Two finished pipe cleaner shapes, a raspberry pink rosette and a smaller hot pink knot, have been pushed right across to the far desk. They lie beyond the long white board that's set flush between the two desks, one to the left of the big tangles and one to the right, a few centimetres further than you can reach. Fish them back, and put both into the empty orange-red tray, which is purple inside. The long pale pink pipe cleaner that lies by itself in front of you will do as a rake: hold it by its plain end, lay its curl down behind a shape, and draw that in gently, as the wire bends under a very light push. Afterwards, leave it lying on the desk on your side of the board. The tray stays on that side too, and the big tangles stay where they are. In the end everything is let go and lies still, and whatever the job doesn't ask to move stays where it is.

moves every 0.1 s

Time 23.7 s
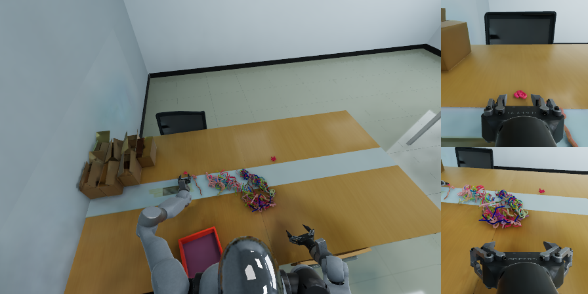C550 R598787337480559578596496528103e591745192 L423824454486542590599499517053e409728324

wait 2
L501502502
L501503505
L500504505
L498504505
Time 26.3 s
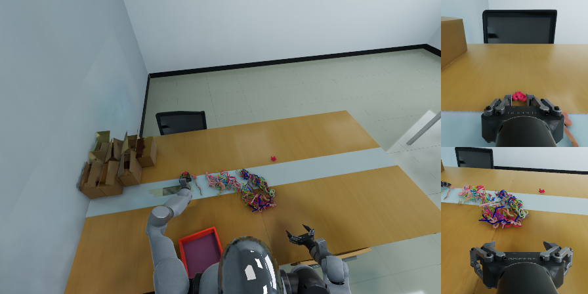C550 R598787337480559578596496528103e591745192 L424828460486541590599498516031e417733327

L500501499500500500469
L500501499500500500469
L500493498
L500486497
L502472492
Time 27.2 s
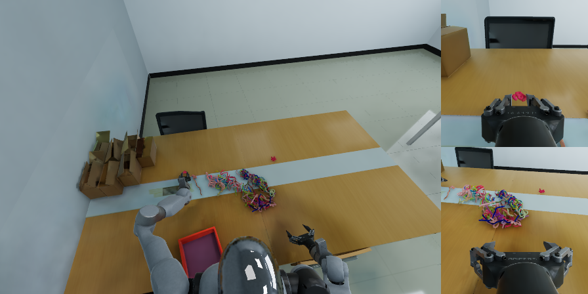C550 R598787337480559578596496528103e591745192 L424818455486541590599498517031e407724324

L500497502
L500498501
L500498501
L500498501
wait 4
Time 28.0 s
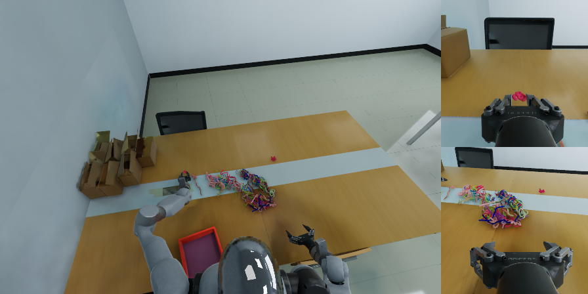C550 R598787337480559578596496528103e591745192 L424817456486541590599498516031e406724324

R487500507500498500460 L503499486499503501490
R474499515501497501460 L506498472499506501490
R466497520502495501460 L508499463498508501490
R466497520501495501460e523505513 L513500462498508500490
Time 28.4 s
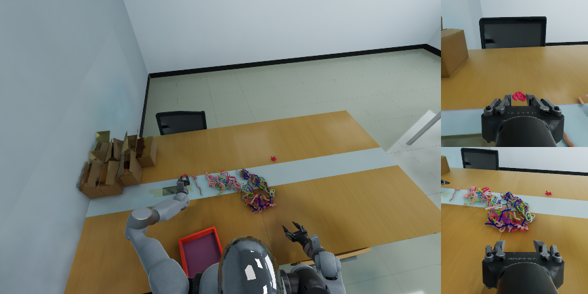C550 R589788342477559578595496531057e594748195 L426816445492542590600501509031e399720319

R466498520501495501468e527504515 L513498464498508500490
R464498518501494501480 L513498463498509500490e475493478
R464498518501495501492 L511497463498509501490e475493476
R466497520501495500500 L511500462497509500490
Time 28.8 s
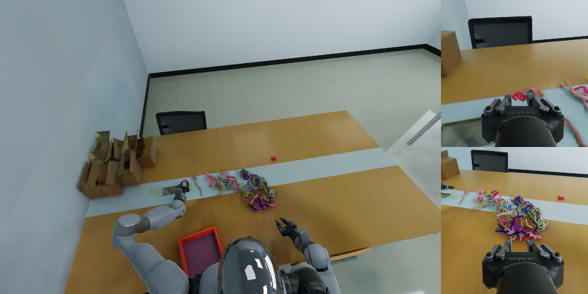C550 R576788349471558576593497537032e601752202 L429814431502544590600502497031e390715310

R465497520501495501500e521512525 L513500462497510500490
R466498520502495501500e522510526 L511498464497510501490
R465501518501495501500 L511497464498510501490
R466502518500496501500 L511497464498510501490e482493475
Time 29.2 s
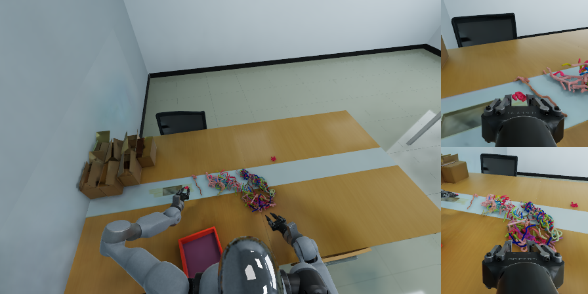C550 R563787356466556576591498542031e610756213 L434813417514547587598504482031e383711302

R466502517500496500500e543496538 L510498463497510501490e483494473
R467504516500495499500 L510497463497510501490
R466505517501496500500 L510497463497511501490
R467506518501497500500 L510497463497511501490
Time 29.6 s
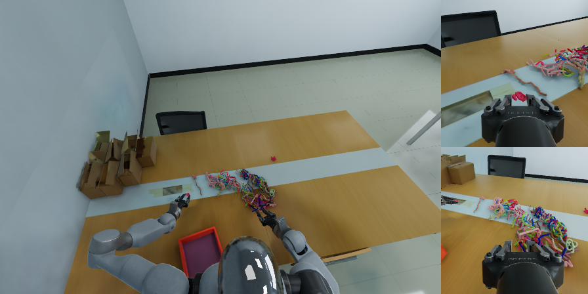C550 R551788362464555575589497545031e621756227 L437812404524550583595505469031e377708293

R466507516500497501500e516506544 L509496464498510501490
R467507517500497500500e514506545 L510496464498510501490
R467508517500497499500 L509497464497511501490
R467508517500497500500 L509496464497511501490
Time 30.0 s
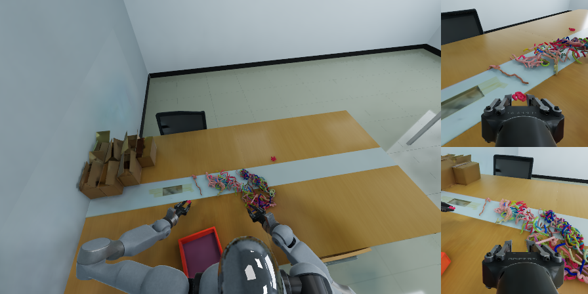C550 R536791369461555573587498549031e624761246 L441811388537553576588506453031e373703282

R467508517 L508496464498511501490
R467509517500498500500 L509496464498511501490e493495473
R466510516 L508497464497510501490
R467511516 L508496464497510501490
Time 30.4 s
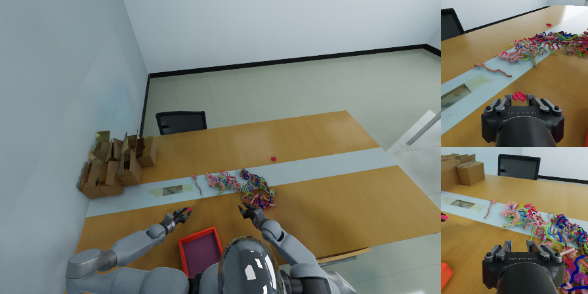C550 R524794375459555573586497550031e619766259 L445809374547556568580506440031e370700271

R467511516 L509496464498511501490
R467511516500499501500 L509496465498511501490
R467512516 L508497465497510501490
R468514516e483508529 L508496465497510502490
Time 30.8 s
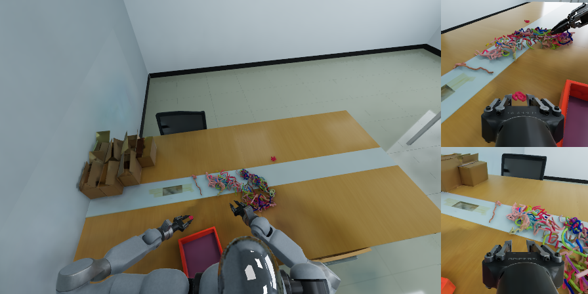C550 R511799381458555573586498551031e610771269 L448808359556560558569505428031e369697263

R468513515e485504532 L508496464498511502490
R469513516 L509495465498511501490
R467513515 L508496465498511501490
R468514516 L508496466498511501490
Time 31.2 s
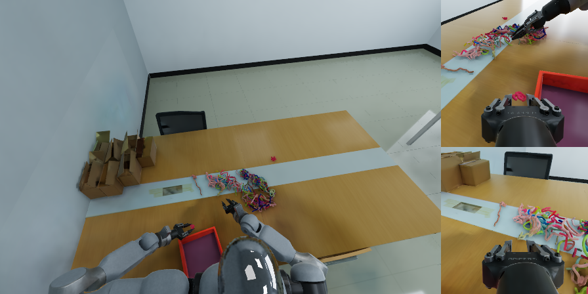C550 R498804387458555572586498551031e602774280 L452806345563562546556504418031e369695255

R468514516e482500529 L508498465498511501490
R469514516e484497532 L508500465498511501490
R469514516 L508503464497511502490
R468514515 L508505464497511502490
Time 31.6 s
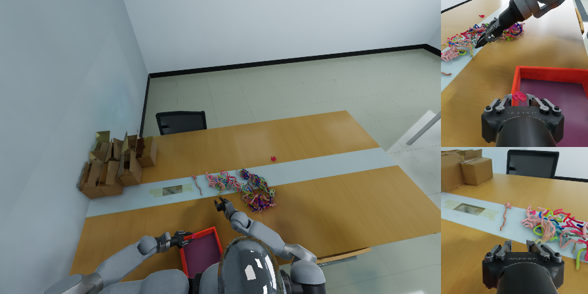C550 R485809393458555572586499551031e593774290 L455807331568565534542503409031e370693251

R469514515 L507509466497511501490e500494504
R469514516e479494529 L507514467497511501490e500497510
R469515516e480491531 L505523473498510502490
R471515518 L503528479498509501490
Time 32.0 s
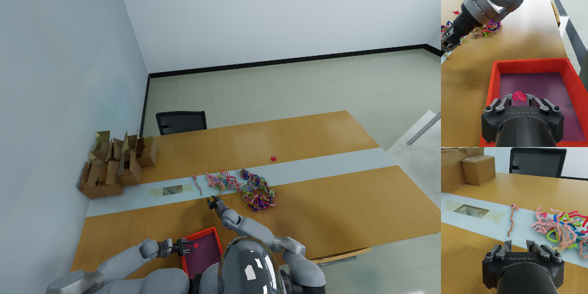C550 R474813398458554573586499551031e585773298 L458812320571567523529501404031e369692253

R474516516 L501531483497508501490
R479515513 L499528487498506502490
R484513511e488491520 L500522490499504501490
R490508507e497489519 L499513493
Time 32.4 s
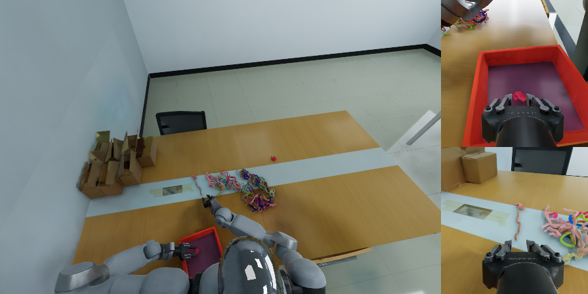C550 R465819403458555572586499551031e576771304 L459822315572568515520500402031e369697262

R494506507 L498506497
R494507507 L499502499
R493508506
R494505505e496493512
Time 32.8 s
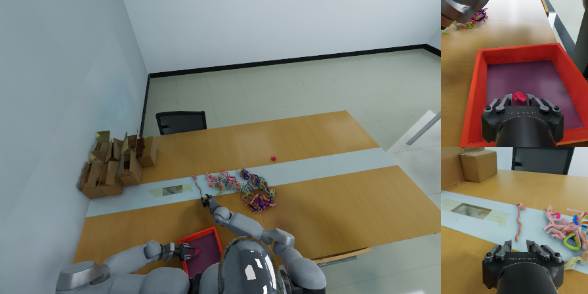C550 R462822405458555572586499551031e573769308 L459823314572568514520500402031e369697263

R495504504e499492513
R496503505
R497505504
R495504503
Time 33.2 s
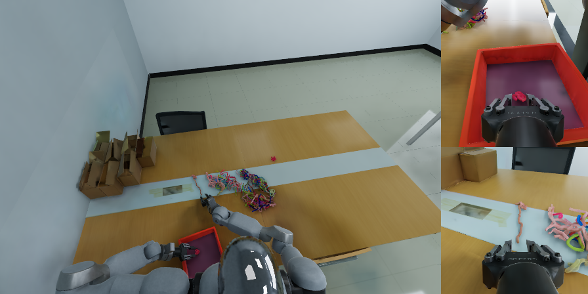C550 R461823407458555572586498551031e572767311 L459823314572568514520499402031e369698263

R496504503
R497501502e499495507
Re501496506
hold
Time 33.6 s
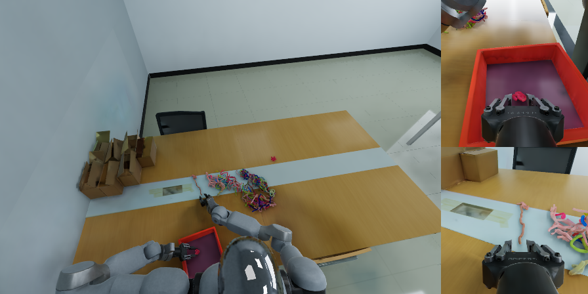C550 R459824407458555572586499551031e571766313 L459823314572568514520499402031e369698263

R502501501
R502501501
R502501501
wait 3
R499502502
R497503503
R495503503
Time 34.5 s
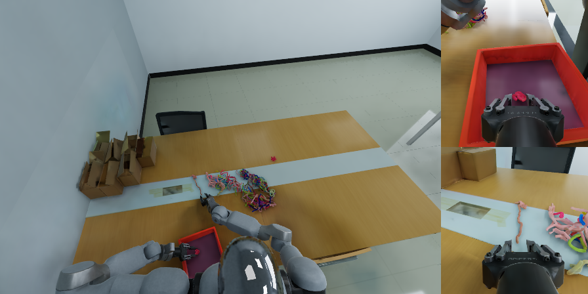C550 R460825408459555573586498551031e571766313 L459823314572568514520499402031e369698263

R494502503
R495503504
R495503503e495494508
R494503502e495494508
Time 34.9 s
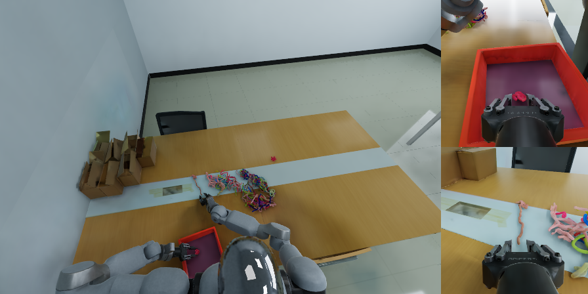C550 R459826410458555573586498551031e569765314 L459823314572568514520499402031e369698263

R495503503
R495503502
R495503502
R495504502
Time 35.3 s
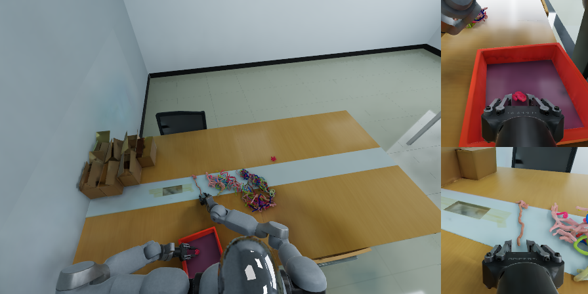C550 R458828411458555573586498551031e567764316 L459823314572568514520499402031e369698263

R496504501
R497504500
R496504500e496495506
R496505500e496495506
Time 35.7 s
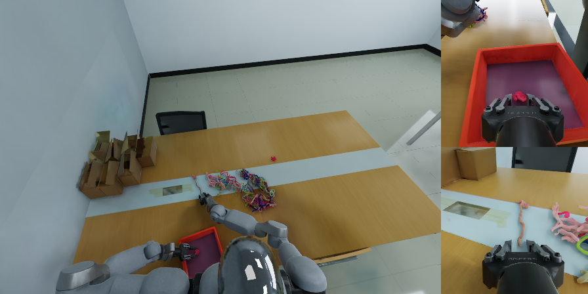C550 R457829412458554573586498551031e566763317 L459823314572568514520499402031e369698263

R498507500
R498508499
R500500500500500500500
R500500500
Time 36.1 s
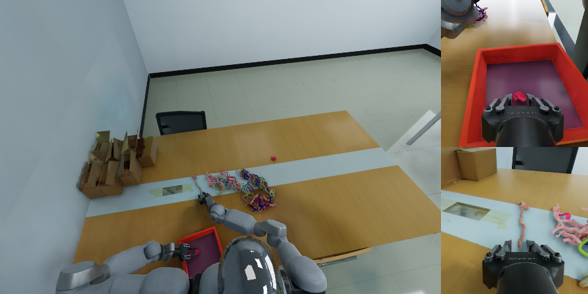C550 R457829413458553573586498551031e565762317 L459823314572568514520499402031e369698263

hold
hold
R499501499500500500470
R499501499500500500470
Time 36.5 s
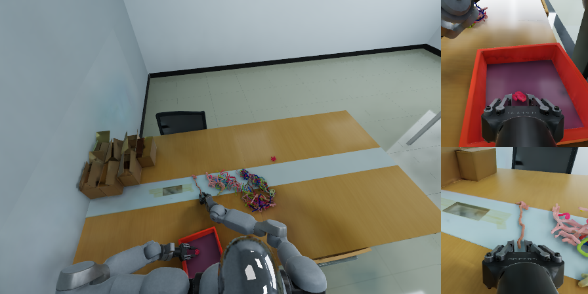C550 R457829413458553573586498551013e565762317 L459823314572568514520499402031e369698263

R499501499500500500480
hold
hold
hold
R499493499
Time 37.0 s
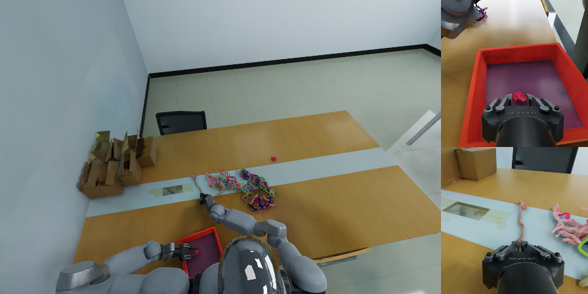C550 R457829413458554573586498551006e566762318 L459823314572568514520499402031e369698263

R500485499
R499471500
R501462503
R499472504
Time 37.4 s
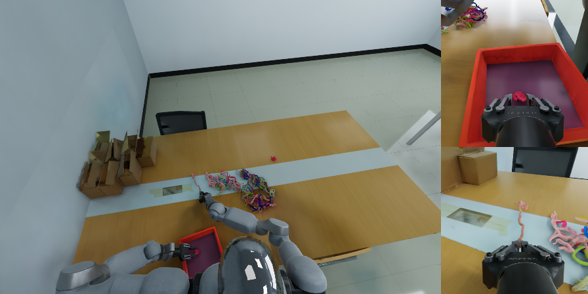C550 R456820412458554573586498551005e568761319 L459823314572568514520499402031e369698263

R500487503
R502498501
R502499501
R501499501
R501499501
R501499501
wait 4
R509489503499501501496 L500500500500500500522
R518478506498502501496 L500500500500500500522
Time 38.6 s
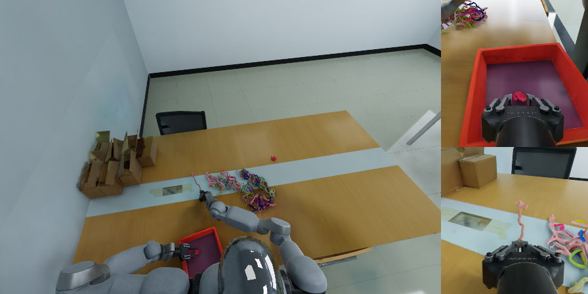C550 R459816413459555573587499550005e571760319 L459823314572568514520499402039e369697262

R523470509499503501496 L500497500500500500519
R521468508499503501496 L500494500500500500507
R520470506498502501496 L500485500
R521469507499502501496e521486509 L501478501
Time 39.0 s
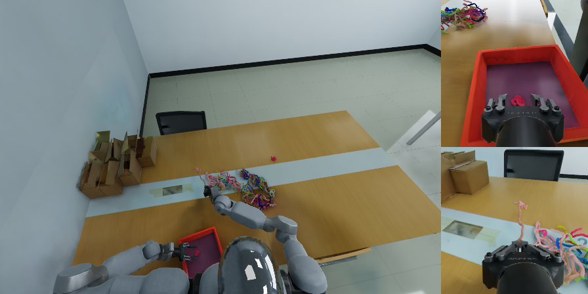C550 R468805416461557573589502546005e578758321 L459820314571569514520499402051e369696259

R522469508499503501496e521484511 L499471506
R522470508499502501496 L497467510
R522472507499502501496 L494466515
R525473509499503501496 L492467515
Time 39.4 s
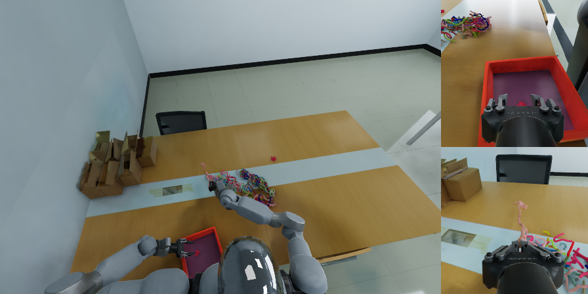C550 R477794419463558573590504543005e586753324 L456808317572569514520498402051e370692251

R525475508498503501496e521480509 L487472518
R527476509498504501496e523476511 L482476521
R531479511499504500496 L477483524
R530484509498503501496 L473488525
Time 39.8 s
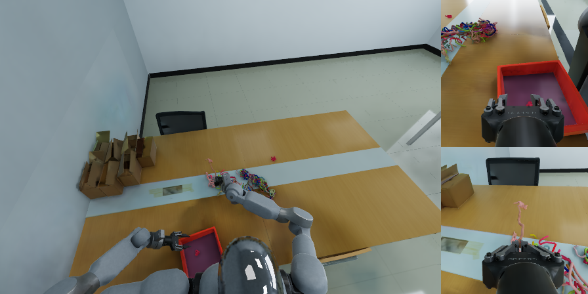C550 R488786423466560572592507538005e594746326 L449800324572568513520498402051e370691248

R533488510498504501496 L472492525
R534488512498504501496e522481502 L472493526
R534494511497504501496e523479503 L472493526
R536495512498504500496 L471493526
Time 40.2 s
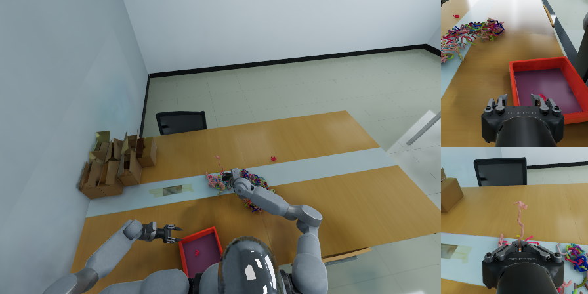C550 R502783427469562572594510532005e602741326 L438797333572568513520498402051e370692250

R534501510498504501496 L471493525
R534503510498504501496 L471493525
R535505511497504501496e518485497 L471493526
R535508510497504501496e518484498 L471493526
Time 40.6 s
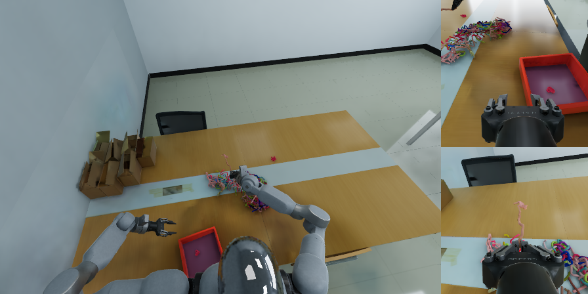C550 R514784431471565571595513527005e609737325 L428794341572568513520498402051e369694255

R537507512498505500496 L471493526
R536510510497505501496 L471493526
R535510511497504501496 L481495516
R536510511497504501496e512489497 L491498507
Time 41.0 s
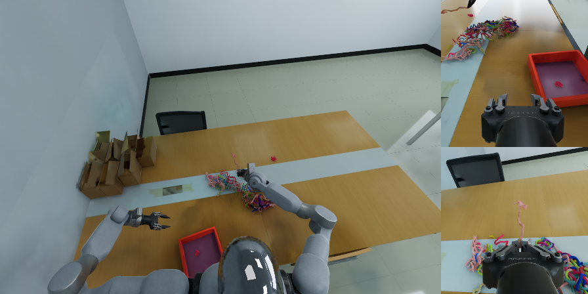C550 R526787435474566570597515521005e614735323 L419793348572568514520499402051e369696259

R536511510497505501496e512487498
R537510511497505500496
R536510511497504500496
R536510511497504501496
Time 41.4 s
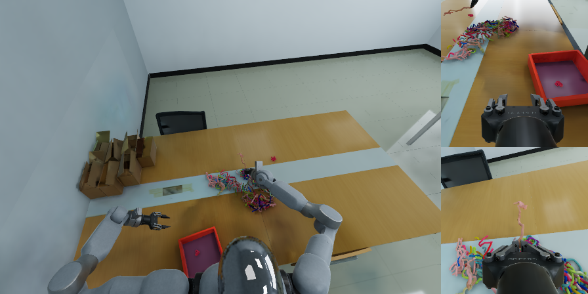C550 R541791440477570568597518514005e618731322 L419793349572568514520499402051e369696259

R536509511497504501497
R536509511497505501496
R536508511497505501497e506488501
R536508511497504501497e506487501
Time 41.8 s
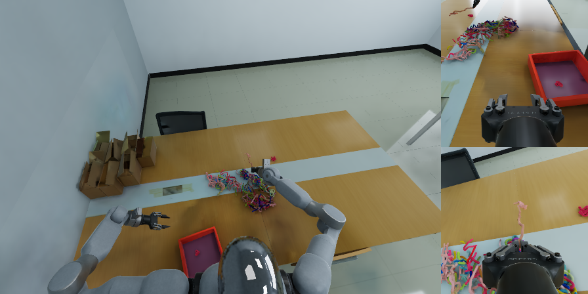C550 R553794444479572566598520508005e621728321 L419792349572568514520499402051e369696259

R539508512498504500497
R538510510497504500497
R537510509497504500497
R537508511497505501497
